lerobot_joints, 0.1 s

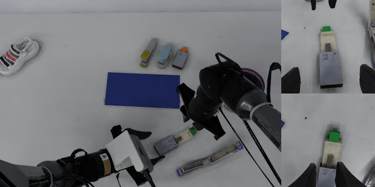R joints 26 106 -74 7 60 76, 311 -115 77, 0 12 -99, -81 -58 -7, 18. L joints -40 106 -31 31 -47 -14, 257 -20 51, 39 -80 -46, -90 -44 0, 59. Camera 1 8 868, 44 0 -90, -1 -100 0
{"right_j1.pos": 26.3, "right_j2.pos": 105.8, "right_j3.pos": -73.7, "right_j4.pos": 7.3, "right_j5.pos": 59.7, "right_j6.pos": 75.9, "right_grip.pos": 21, "left_j1.pos": -40.4, "left_j2.pos": 105.7, "left_j3.pos": -30.9, "left_j4.pos": 31.0, "left_j5.pos": -46.5, "left_j6.pos": -14.1, "left_grip.pos": 66}

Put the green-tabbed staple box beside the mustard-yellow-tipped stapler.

{"right_j1.pos": 27.2, "right_j2.pos": 107.5, "right_j3.pos": -73.1, "right_j4.pos": 10.5, "right_j5.pos": 60.9, "right_j6.pos": 79.9, "right_grip.pos": 20, "left_j1.pos": -40.4, "left_j2.pos": 105.7, "left_j3.pos": -30.9, "left_j4.pos": 31.0, "left_j5.pos": -46.5, "left_j6.pos": -14.1, "left_grip.pos": 66}
